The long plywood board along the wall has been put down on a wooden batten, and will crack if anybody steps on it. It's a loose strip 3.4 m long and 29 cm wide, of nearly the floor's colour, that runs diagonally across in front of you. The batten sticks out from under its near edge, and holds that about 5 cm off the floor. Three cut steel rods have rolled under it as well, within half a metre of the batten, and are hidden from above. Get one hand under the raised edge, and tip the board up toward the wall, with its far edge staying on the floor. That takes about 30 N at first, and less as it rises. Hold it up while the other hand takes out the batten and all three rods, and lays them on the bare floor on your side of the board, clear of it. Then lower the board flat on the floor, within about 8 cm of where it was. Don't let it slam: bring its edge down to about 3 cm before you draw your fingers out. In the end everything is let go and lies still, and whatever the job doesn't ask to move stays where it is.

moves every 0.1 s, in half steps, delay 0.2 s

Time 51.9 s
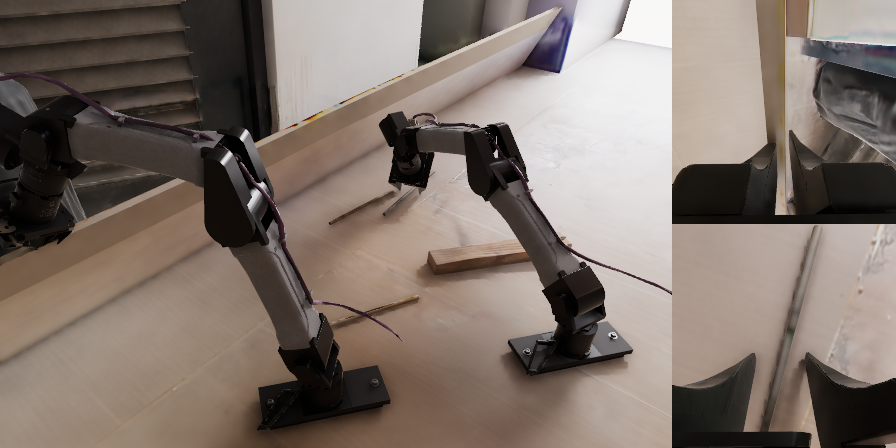C535 R551683557525571566594499465052 L385626415448585499432460561010

R497516494 L496520497
R497516494 L496520497
R497516494 L496520497
R497516494 L496520497
R497516494 L496520497
R497516494496500500460 L496520497
R497516494496500500460 L496520497
R498516496496500500464 L496522497
R496516497496498502486 L496520497
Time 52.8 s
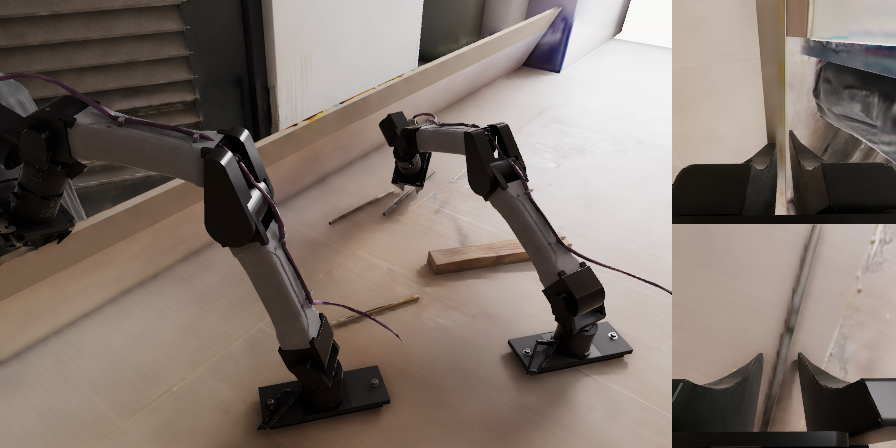C535 R551683557525571566594499465025 L385626415448585499432460561010

R496516497496498502487 L496520497
R496516497496498502487 L496522497
R496516497496498502487 L496520497
R509472491 L496520497
R522428485 L496520497
R538390477498500502490 L496520497
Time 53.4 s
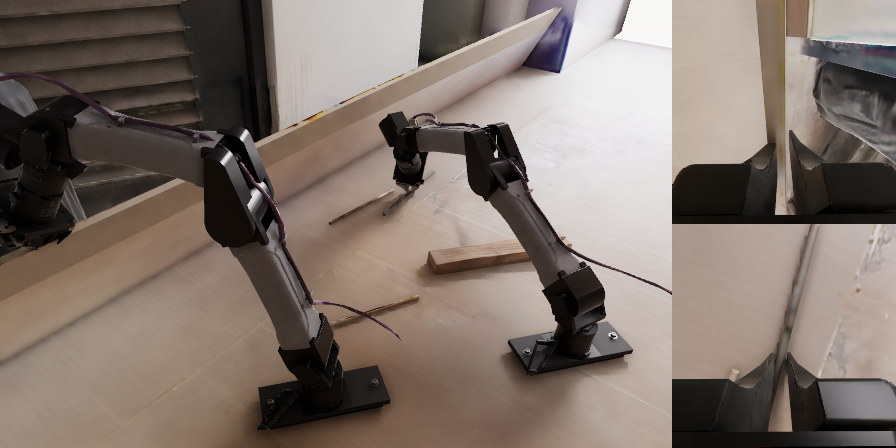C535 R551683557526571565594499465013 L385626415448585499432460561010

R543354487507500505489 L496520497
R527356507515500508491 L496520497
R511358527525500509491 L496520497
R523352525531506510491 L496520497
